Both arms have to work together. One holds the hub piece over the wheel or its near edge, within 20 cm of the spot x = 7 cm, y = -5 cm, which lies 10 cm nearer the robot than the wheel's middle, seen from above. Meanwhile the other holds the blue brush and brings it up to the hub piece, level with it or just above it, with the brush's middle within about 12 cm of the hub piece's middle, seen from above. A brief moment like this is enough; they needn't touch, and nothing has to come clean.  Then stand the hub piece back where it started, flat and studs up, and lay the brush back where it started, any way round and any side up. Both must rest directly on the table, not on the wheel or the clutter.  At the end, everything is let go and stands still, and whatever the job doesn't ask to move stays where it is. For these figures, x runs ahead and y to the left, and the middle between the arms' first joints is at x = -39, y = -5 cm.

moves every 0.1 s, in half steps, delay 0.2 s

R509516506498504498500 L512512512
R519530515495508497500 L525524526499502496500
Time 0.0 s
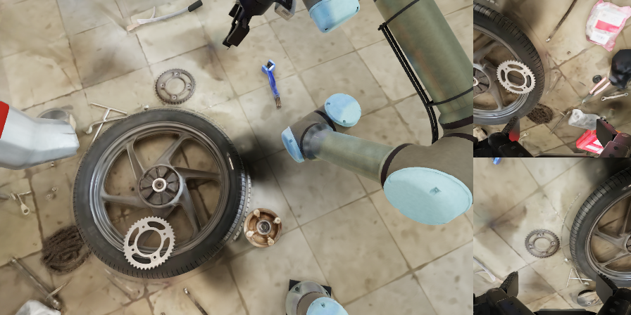C574 R491647381454588509481500402088 L457645204453587511480502402087

R534556528490516492500 L550548547498502492500
R543568534488522488500 L562558559496504489500
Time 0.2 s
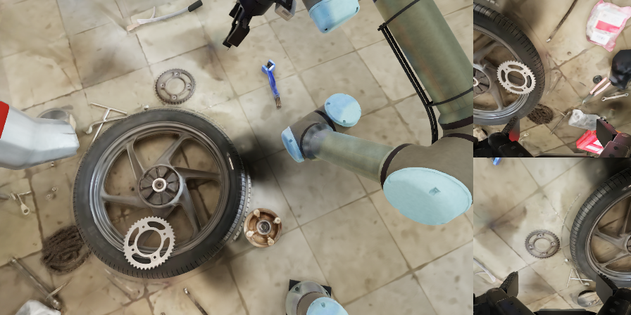C574 R493650382455589509478499402088 L459647205453588511480502402087

R555592544482534479488 L579576574495504487495
R562602547477540476488 L585582581495506483495
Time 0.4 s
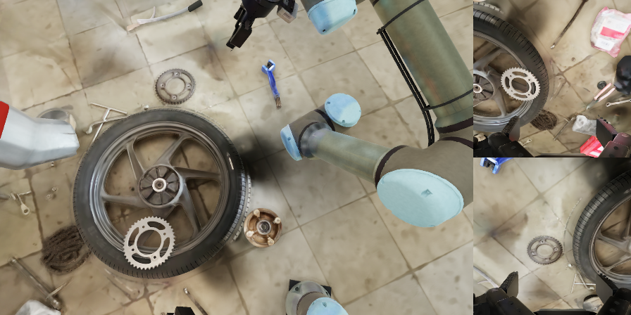C574 R495654384457590509474497403088 L463650209456589511479502402087

R567612550472548471480 L592590586494506479492
R567610550470552471490 L590590585492508477500
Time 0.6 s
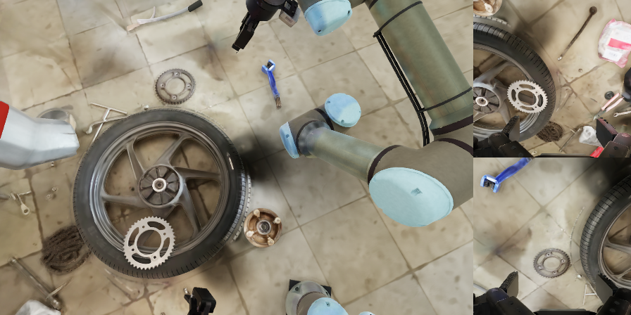C574 R500662388464593508464494407082 L470657216460591510478501402085

R564610549470556469483 L590592585492508477493
R562608547470556469490 L590592585494508477500
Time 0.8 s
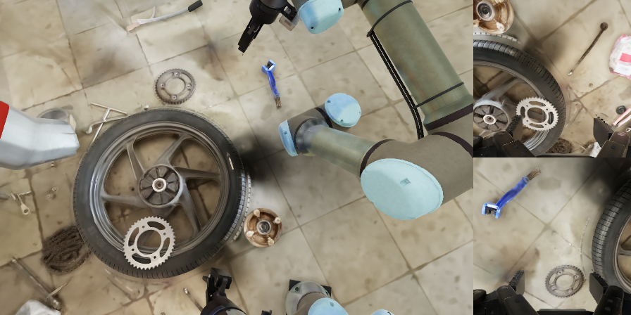C574 R508675394476597503446489417068 L480667226468594508475500403080

R562610545470556469483 L589594583494508477493
R560610546468556470490 L589596581491508475500
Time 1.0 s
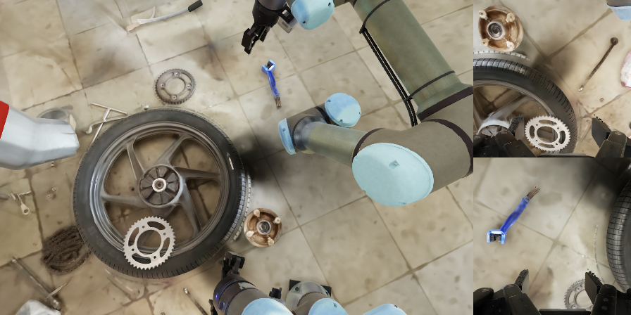C574 R512682397483599498434487426063 L486674232473596507473500404078

R559616544470554469487 L585600581492508477495
R557618544470552471495 L585600581494508477500
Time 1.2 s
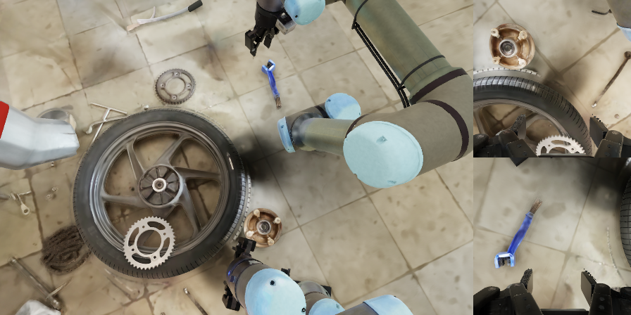C574 R519695402494599489418488444050 L497684241483598505470500405073

R552616539475544474500 L579604574494506481500
R548610538477540478500 L575604571495506483500
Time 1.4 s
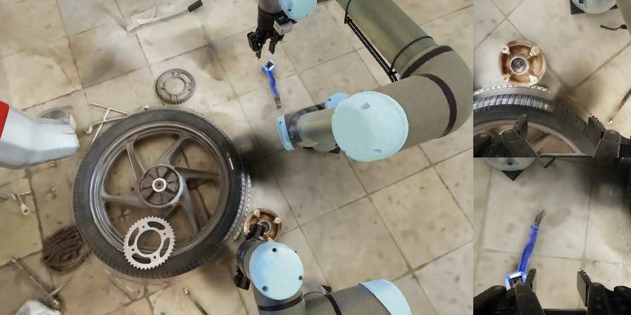C574 R523703405499598482411491455048 L502691246488599503468499405071

R536598528484528483500 L560598556496504489500
R529588523488522488500 L547590546496504491500
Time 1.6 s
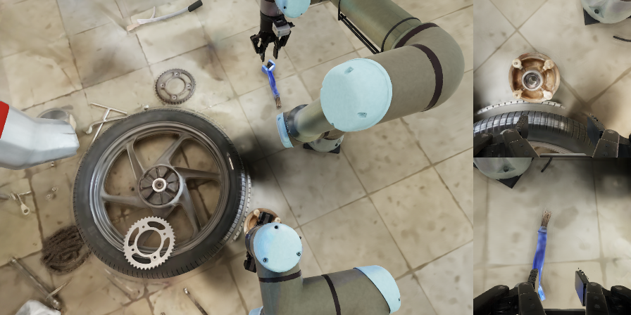C574 R528713408504596474405495469045 L510701253495600502466500406070

R516568511495510495500 L530572527
R512558508498506498500 L518562519
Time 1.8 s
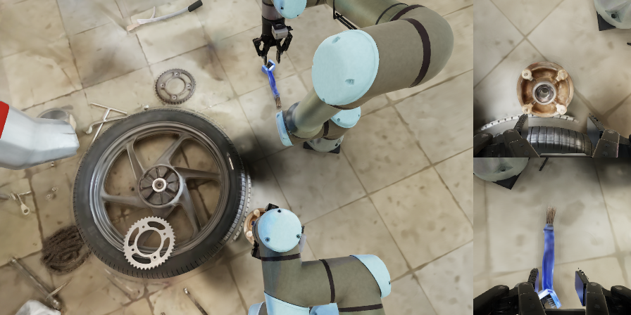C574 R531722411506595468403499477045 L515710258498600500465500406070

R505530503 L507534507
R503514504 L503516504
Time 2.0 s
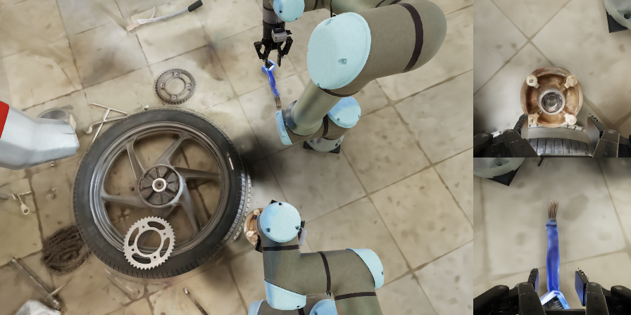C574 R532729412507594467402500481045 L518717261500600500464500407070

hold
hold
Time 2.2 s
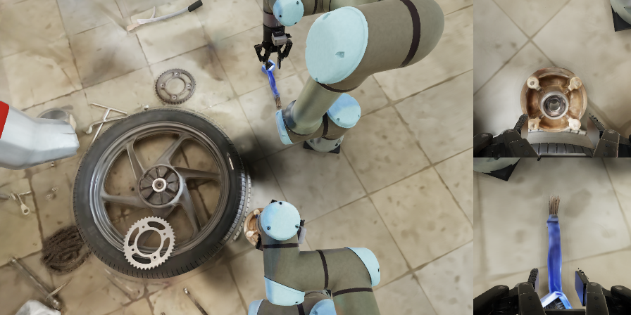C574 R533731412506594466402500481045 L518719261500600499464499407070

hold
R500516498 L502516500
R501532496 L504532501
R504554487 L506556499
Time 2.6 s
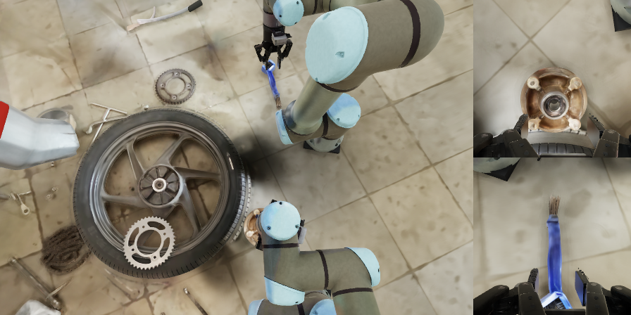C574 R533731412506594466402500481045 L518719261500600500464499407070

R503562485 L506566501
R504562481 L504566499
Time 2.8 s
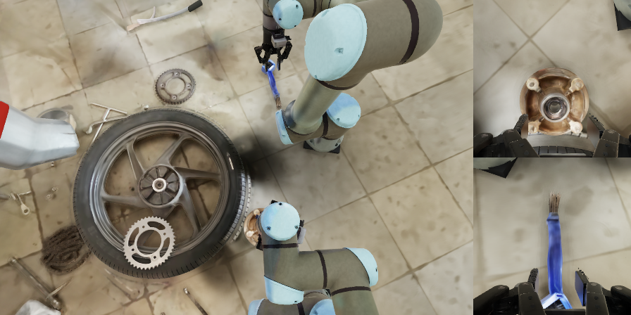C574 R533736412506594467402500481045 L519724261500600500464500407070

R503554483 L502556502
R503540485 L502540500
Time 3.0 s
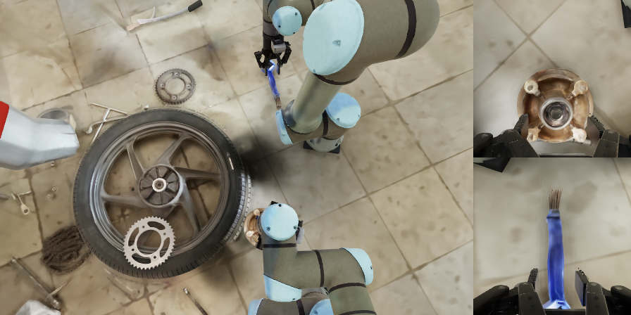C574 R533740410506594467402500481045 L519729261500600500464500407070

R502530489 L502530500
R501512494500498500460 L500514500500500500460
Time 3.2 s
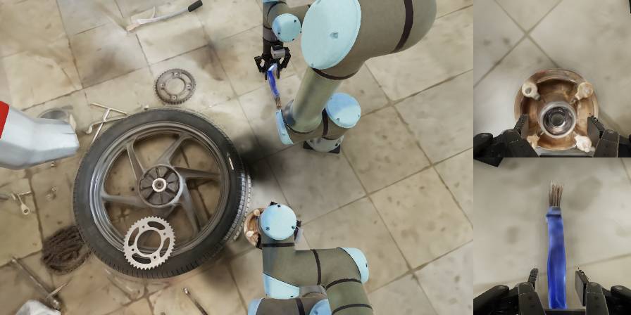C574 R533745409506594467402500481045 L519734261500600500464500407070

R502504498500498500460 L500504500500500500460
R500498500500498500460 L500498500500500500460
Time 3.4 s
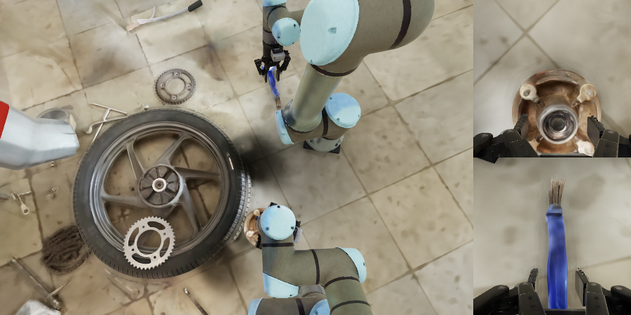C574 R534747408506594467402500481045 L519736261500600500464500407070

R500498500500500500470 L500498500500500500460
R500498500500500500476 L500500502500500500460
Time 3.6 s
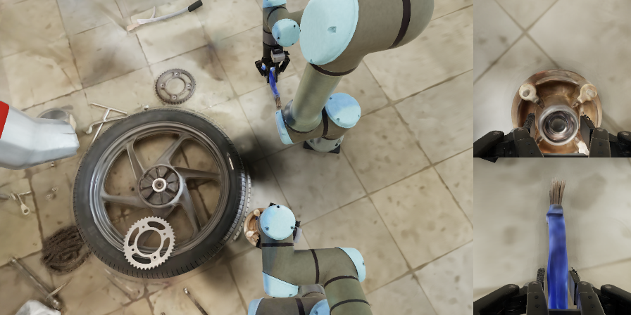C574 R534747408507594466402500480024 L519736261500600499464499407048

R500500500500500500476 L500500502502500500460
R500500500500500500476 L500500502502500500460
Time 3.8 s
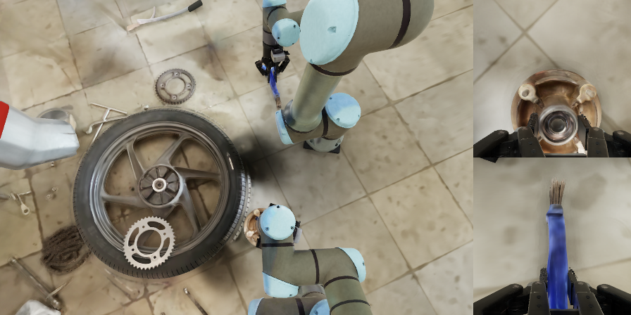C574 R534747408507594466402500480024 L519736261500600499464499407049

hold
hold
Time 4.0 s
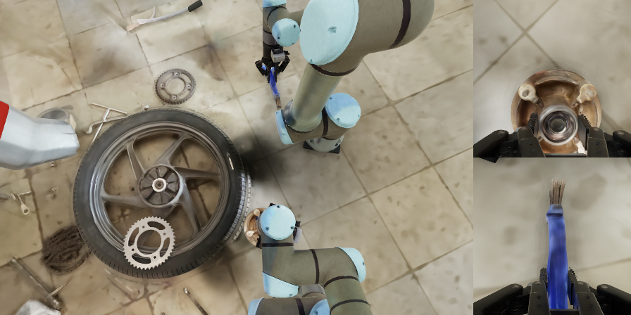C574 R534747408507594466402500480024 L519736261500600500464500407049

hold
R500482500 L500488500
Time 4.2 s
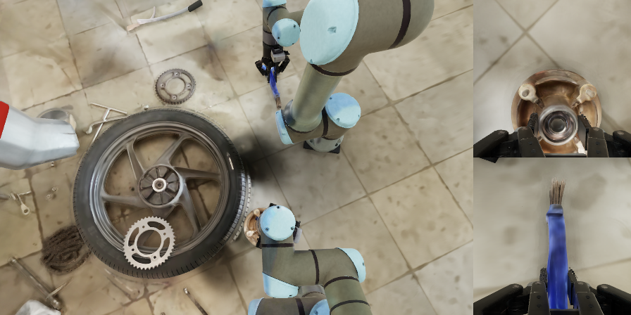C574 R534747408507594466402500480024 L519736261500600500464500407049

R500464500 L500476500
R500430500 L500456500
R500410500 L500444500
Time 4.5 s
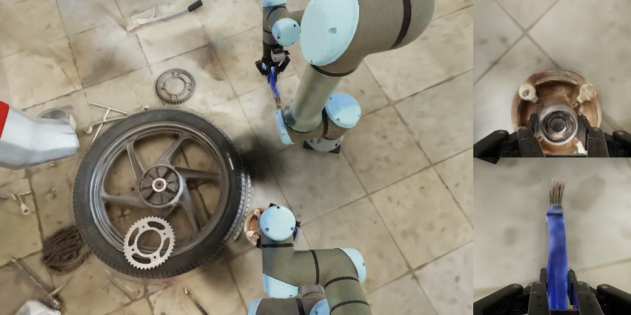C574 R534745408507594466402500480024 L519735261500600500464500407049

R498380498500498500490 L495426505
R495366497500496500490 L489414508
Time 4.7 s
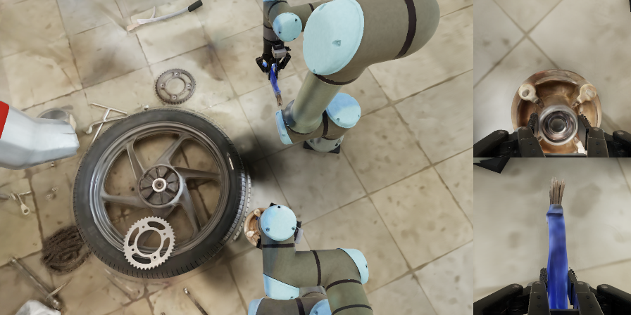C574 R534739408507594466402500480024 L519732261500600500464500407049

R474368470500492500490 L470410526
R455382446500488500490 L454414537
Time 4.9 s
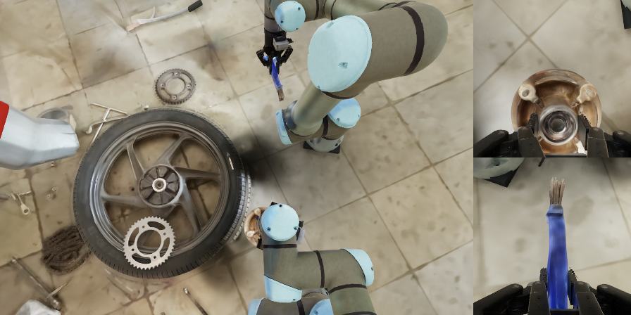C574 R534728408507594466402500480024 L519725261500600500464500407049

R430414414500486500490 L434432551
R420434403500484500490 L425444557
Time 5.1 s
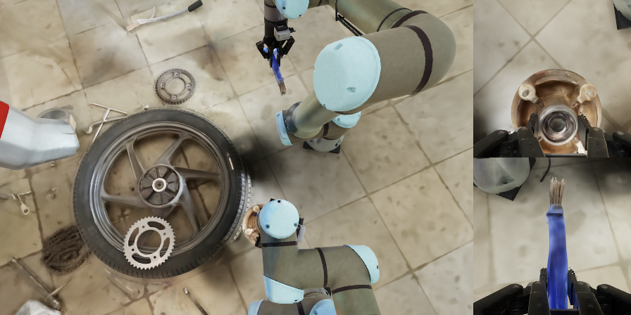C574 R530714403508594466403500476024 L515715265500600500464500407049

R412458391500484500490 L418462562
R410466389500484500490 L417468565
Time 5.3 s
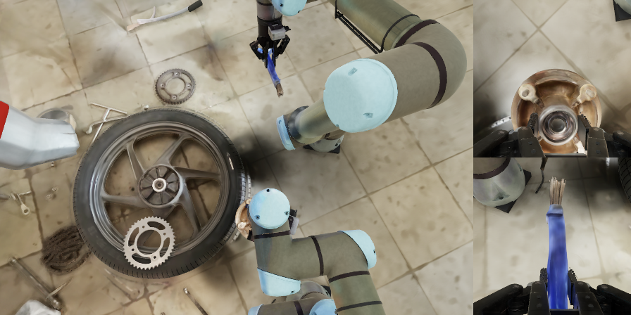C574 R523708395510594467404500472024 L509710270500600500464500407049

R409480385500484500490 L415478565
R409488385500482500490 L413480568
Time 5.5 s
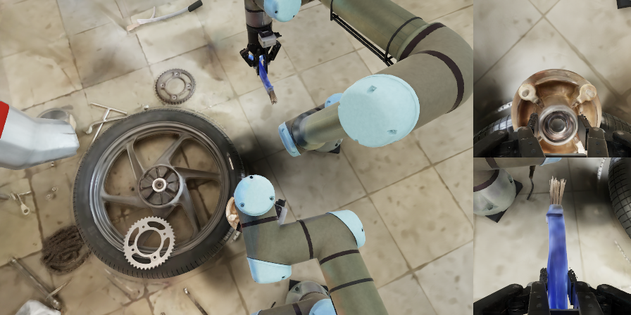C574 R515704385511594467406500467024 L501707276500600500464500407049

R407496385500482500490 L412486570
R407498385500482500490 L414490570
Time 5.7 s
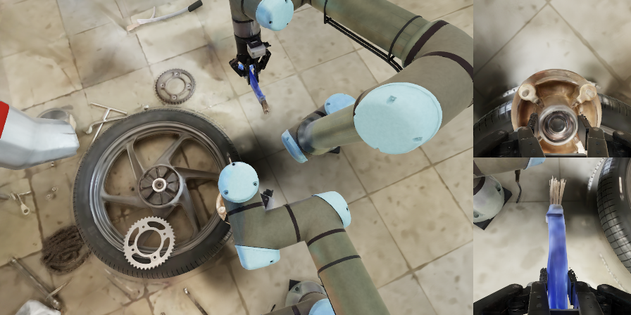C574 R507703374513594468408500462024 L493705282500600500464500407049

R407500385500484500490 L415494567
R407500385500486500490 L418496562
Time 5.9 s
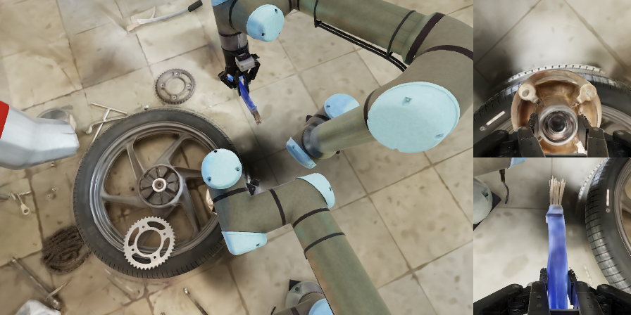C574 R500703367515594469409500458024 L487705286500600500464500407049

R412500391500488500490 L425498557
R415500396500490500490 L434498551
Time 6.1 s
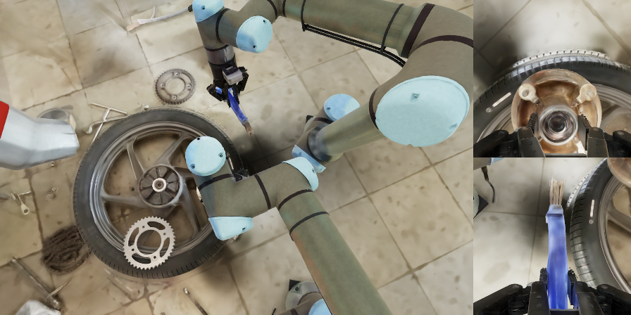C574 R490703354516594470412500452024 L478704294500600500464500407049

R428500412500494500490 L447498543
R436500423 L454498535
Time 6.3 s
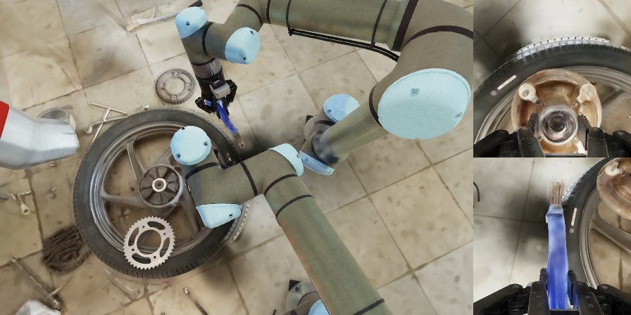C574 R484703346517594470414500450024 L473704297500600500464500407049

R455500444 L464500527
R465500454 L470500522
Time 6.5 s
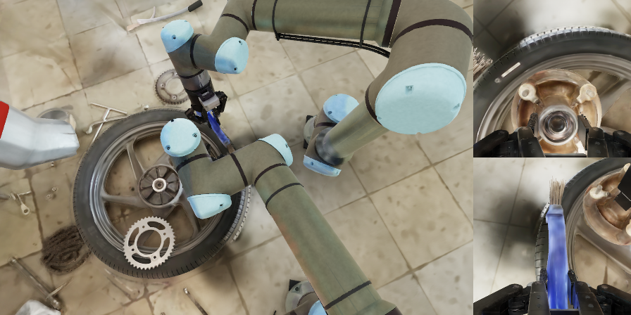C574 R476702337518594471414500448024 L468704302500600500464500407049

R481502477 L484498511
R492502489 L493498505
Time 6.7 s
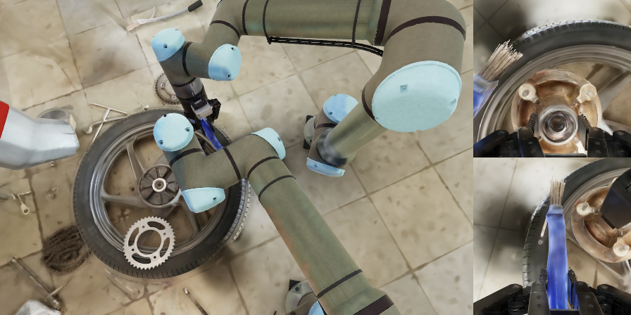C574 R473702334518594471414500448024 L465704304500600500464500407049

hold
hold
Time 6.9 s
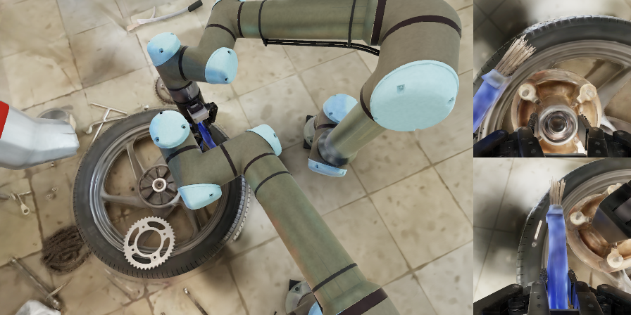C574 R472703331518594471414500448024 L464704305500600500464500407049

hold
R513500516 L511498492
R526500532 L521498484
R548500560 L539498468
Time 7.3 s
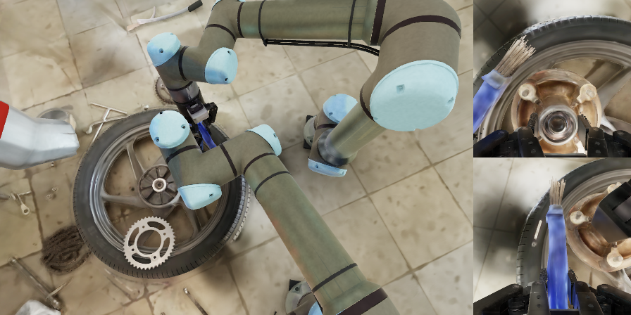C574 R472703332518594471414500448024 L464704304500600500464500407049

R561500576 L548498462
R580498597500506500490 L566498449
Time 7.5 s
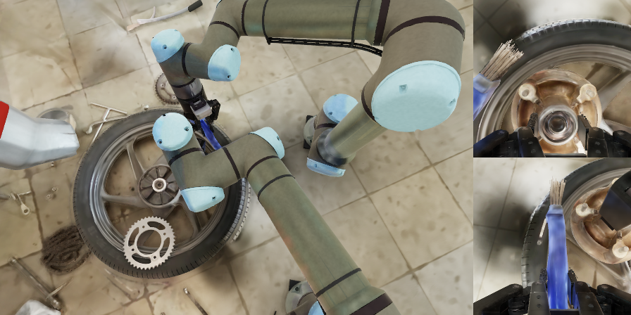C574 R475703335518594471414500448024 L466704303500600500464500407049

R587498605500510500490 L575498445
R593500613500514500490 L583500435
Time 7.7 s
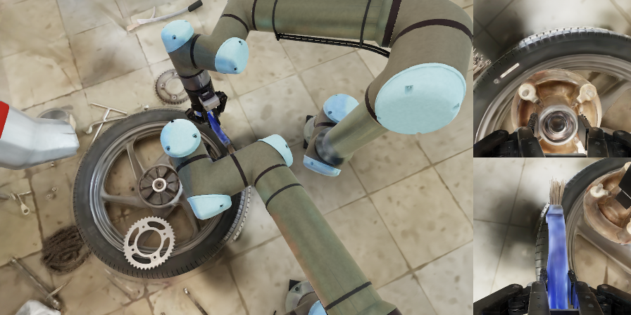C574 R482703344518594470414500449024 L472704298500600500465500407049

R591500613500514500490 L585502435
R593500615500516500490 L587506432
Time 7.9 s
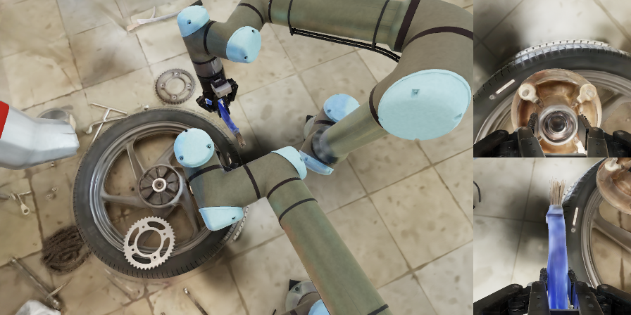C574 R489703352517594470412500452024 L478704294500600500464500407049

R593500615500516500490 L589508432
R593506613500516500490 L586514430
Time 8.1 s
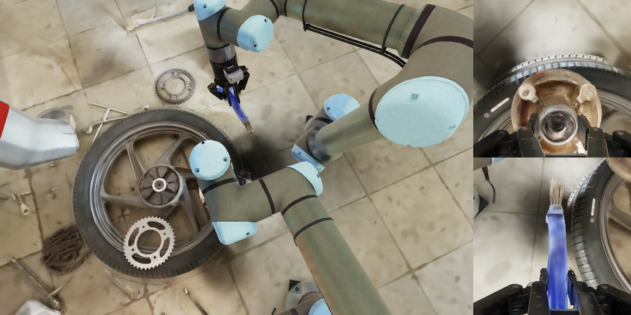C574 R499703365515594469410500457024 L488705286500600500464500407049

R593510613500518500490 L586518430
R592520611500518500490 L585526433
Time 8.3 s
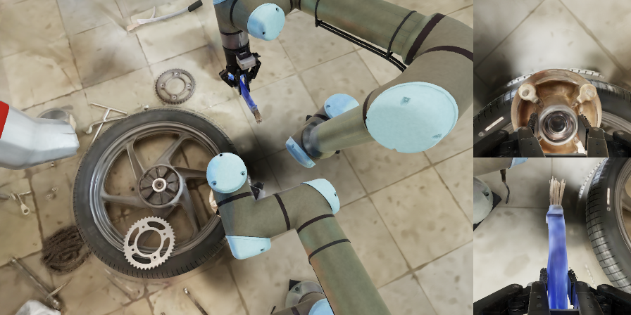C574 R505703373513594468408500461024 L494705281500600500464500407049

R592526611500518500490 L585532435
R585544606500516500490 L576544441
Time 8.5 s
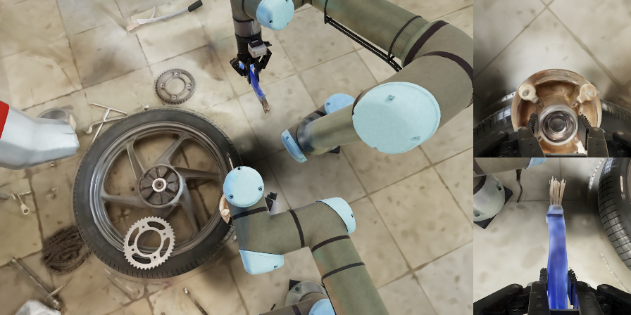C574 R513704383511594468406500466024 L502707275500600500464500407049

R583558604500516500490 L567550446
R566586581500512498490 L549560460
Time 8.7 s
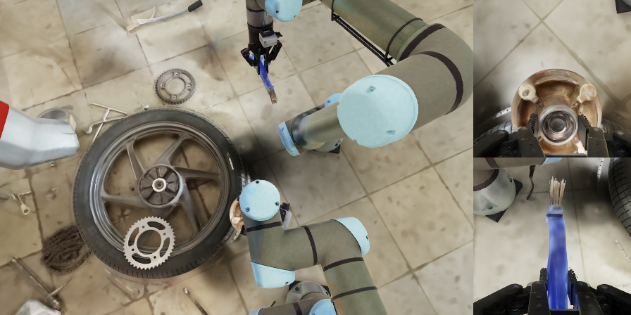C574 R524707396509594467404500472024 L511711268500600500464500407049

R553602563500510498490 L539564470
R526612530500506500490 L521568484
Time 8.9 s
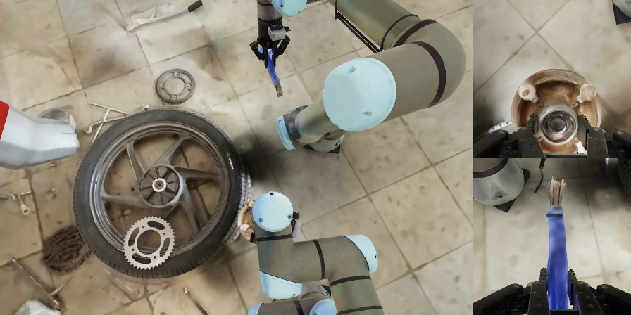C574 R530714404508594467403500477024 L516716264500600500464500407049

R513610514500506500490 L512566490
R502598498 L504558497
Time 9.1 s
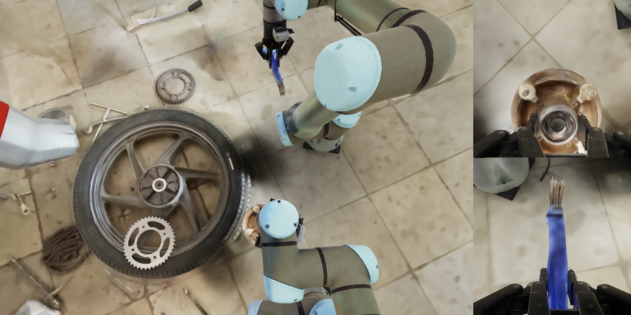C574 R534725408507594466402500479024 L519722262500600500464500407049

R500586500 L502552498
R500568500 L500542500
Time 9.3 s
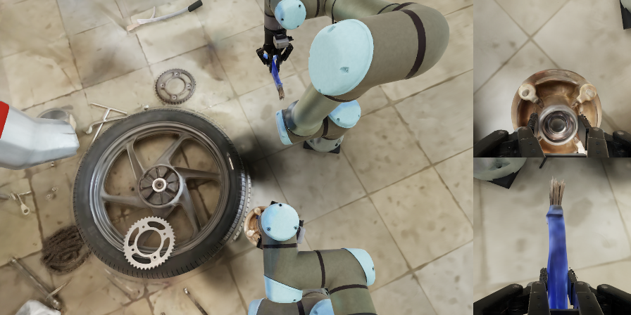C574 R534734408507594466402500480024 L519728261500600500464500407049

R500558500 L500536498
R502540498 L500526498
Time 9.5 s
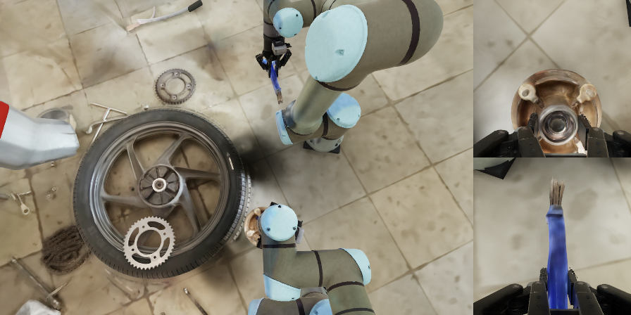C574 R534741408507594466402500480024 L519732262500600500464500407049

R502530500 L500520498
R500514500 L500510500
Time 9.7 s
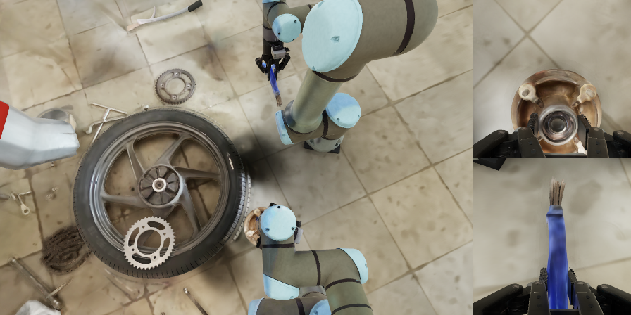C574 R534744408507594466402500480024 L519734261500600500464500407049

R500508500 L500504500
hold
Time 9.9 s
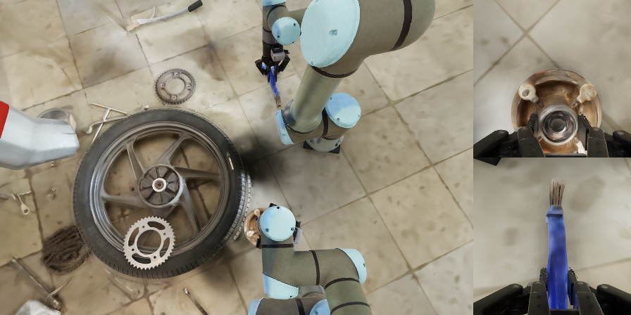C574 R534747408507594466402500481024 L519736261500600500464500407049

hold
R500500500500500500518 L500502500500500500522
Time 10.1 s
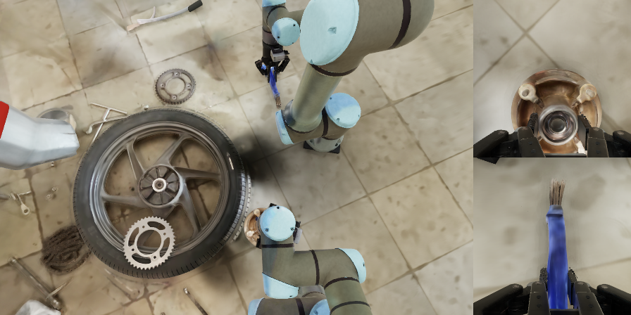C574 R534747408507594466402500481024 L519736261500600500464500407049

R500502500500500500518 L500502500500500500522
R500500500500500500518 L500500500500500500522
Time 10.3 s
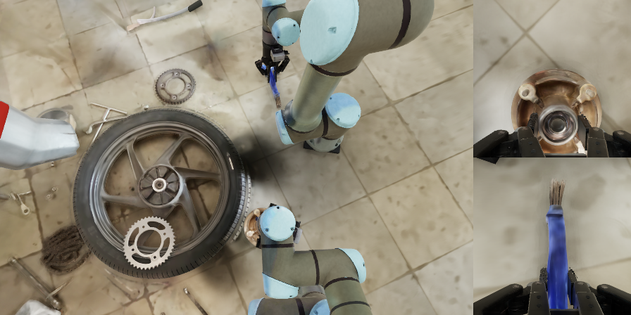C574 R534747408507594466402500481024 L519736261500600500464500407049

R500498500500500500513 L500498498498500500517
R501486504 L500488498
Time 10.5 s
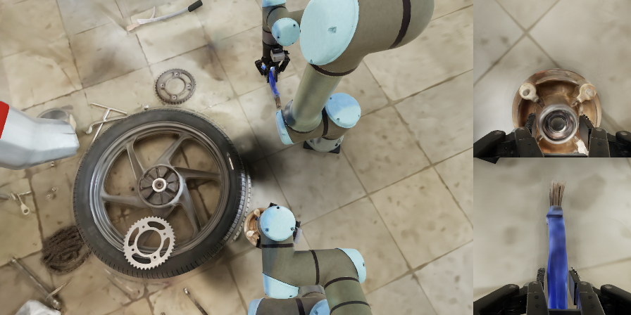C574 R534747408507594466402500481042 L519736262500600500464500407066

R500476508 L500476502
R497454517 L500452502
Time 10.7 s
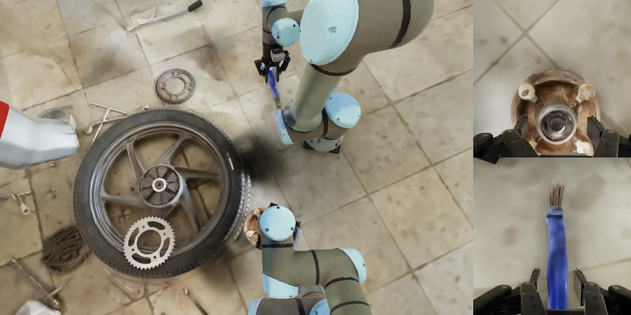C574 R534747408507594466402500481042 L519736261500600500464500407070

R494438523 L500434502
R494416532 L500410502
